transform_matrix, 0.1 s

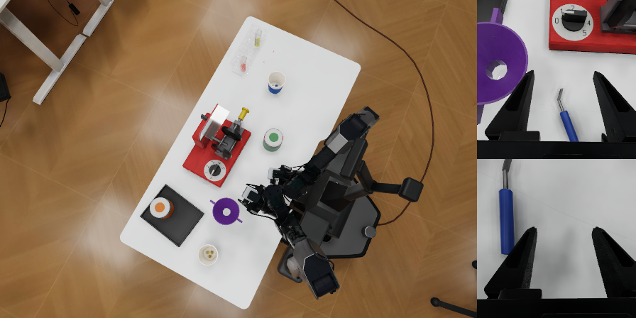R 238 81 64, 60 21 -77, 31 -95 -1, 54. L 307 192 164, 79 -7 -61, -3 -100 8, 58. Camera 254 331 1357, 11 -20 -97, -89 -46 -1
right matrix: 0.732 0.314 0.605 0.238 0.235 -0.949 0.209 0.081 0.640 -0.011 -0.769 0.064; gripper: 0.054
left matrix: 0.611 -0.034 0.791 0.307 0.041 -0.996 -0.074 0.192 0.790 0.078 -0.608 0.164; gripper: 0.058

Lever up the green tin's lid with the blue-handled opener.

right matrix: 0.701 0.217 0.679 0.229 0.147 -0.976 0.160 0.003 0.698 -0.012 -0.716 0.083; gripper: 0.068
left matrix: 0.658 0.144 0.739 0.267 0.134 -0.988 0.073 0.167 0.741 0.051 -0.670 0.128; gripper: 0.049
